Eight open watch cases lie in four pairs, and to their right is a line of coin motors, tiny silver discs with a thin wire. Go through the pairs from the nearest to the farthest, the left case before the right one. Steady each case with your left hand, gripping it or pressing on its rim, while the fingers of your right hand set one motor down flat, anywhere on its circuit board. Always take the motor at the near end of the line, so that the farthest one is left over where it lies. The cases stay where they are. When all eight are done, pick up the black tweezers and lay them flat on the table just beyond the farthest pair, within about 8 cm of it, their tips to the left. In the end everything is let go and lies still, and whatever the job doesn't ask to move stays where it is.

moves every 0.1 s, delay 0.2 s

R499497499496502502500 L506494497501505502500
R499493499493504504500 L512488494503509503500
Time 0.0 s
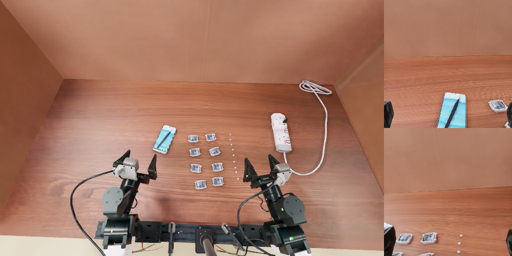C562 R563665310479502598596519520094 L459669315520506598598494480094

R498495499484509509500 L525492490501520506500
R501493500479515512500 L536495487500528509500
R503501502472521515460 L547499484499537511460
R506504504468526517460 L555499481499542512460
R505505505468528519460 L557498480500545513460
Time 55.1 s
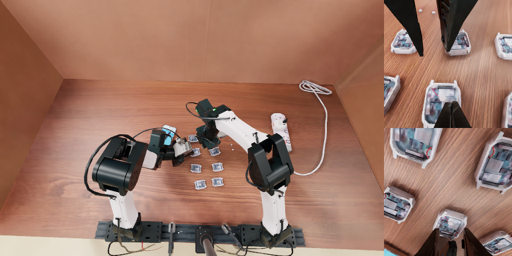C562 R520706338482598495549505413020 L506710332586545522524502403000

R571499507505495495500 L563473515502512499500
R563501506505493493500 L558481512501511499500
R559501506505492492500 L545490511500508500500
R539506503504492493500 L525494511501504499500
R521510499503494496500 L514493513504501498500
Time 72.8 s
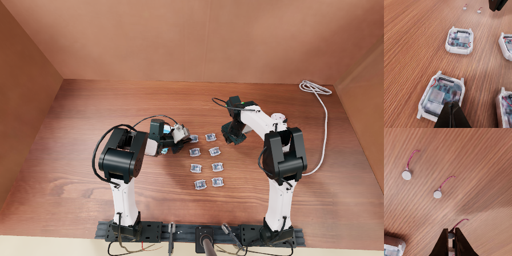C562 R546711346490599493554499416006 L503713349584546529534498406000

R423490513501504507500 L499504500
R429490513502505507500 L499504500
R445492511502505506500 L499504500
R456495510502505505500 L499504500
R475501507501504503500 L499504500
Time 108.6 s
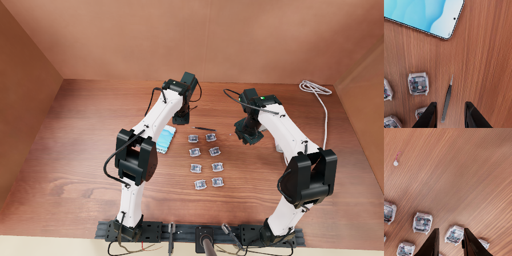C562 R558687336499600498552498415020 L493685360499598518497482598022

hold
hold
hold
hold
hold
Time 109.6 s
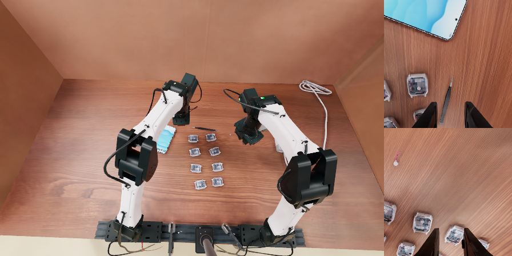C562 R558687336499600498552498415020 L493686360499598519494481598022

L500497500
L500497500
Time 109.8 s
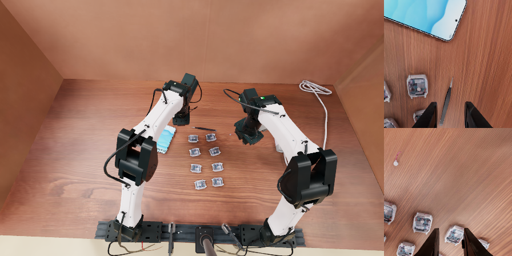C562 R558687336499600498552498415020 L493686360498598519494481598022

done
